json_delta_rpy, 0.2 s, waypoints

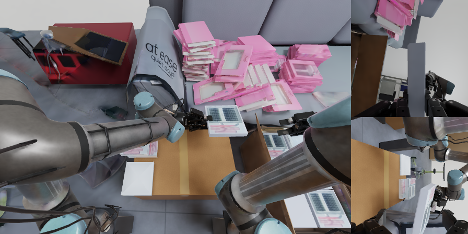R 363 -431 228, -1 91 -41, 0 41 91, 87. L 418 -165 191, 0 -100 0, 19 0 98, 25. Camera 67 -28 778, 53 2 -85, 2 -100 -1

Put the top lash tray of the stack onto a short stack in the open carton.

{"right": {"position": {"x": 0.2, "y": -0.2, "z": 0.3}, "rotation": {"roll": 0.1, "pitch": 0.0, "yaw": -0.1}}, "left": {"position": {"x": -50.6, "y": -76.7, "z": 29.2}, "rotation": {"roll": 0.3, "pitch": -10.3, "yaw": 0.0}, "grip": 0.00}}
